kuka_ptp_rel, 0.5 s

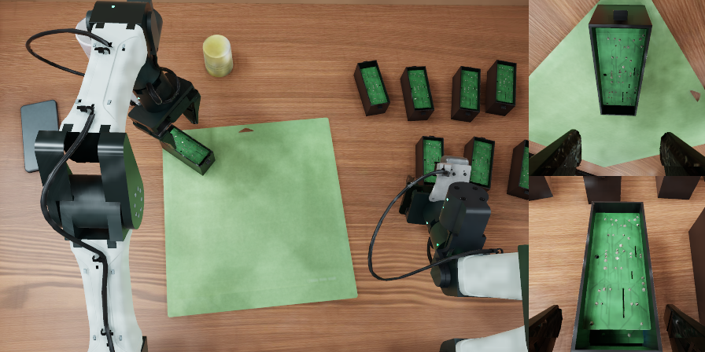R joints -1 96 14 45 5 2, 335 -272 24, 80 -10 -59, -12 -99 0, 73. L joints -3 136 122 -88 18 -53, 412 185 106, -21 -27 -94, 80 -59 -1, 48. Camera 45 49 863, 35 -1 -94, -2 -100 1

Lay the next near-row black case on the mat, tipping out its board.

R: PTP_REL {A1 -0.01, A2 -0.12, A3 0.00, A4 -0.26, A5 -0.04, A6 -0.05}
R: GRIP(33.2)
L: PTP_REL {A1 -0.11, A2 -0.62, A3 0.20, A4 -0.26, A5 -0.27, A6 0.26}
L: GRIP(5.0)
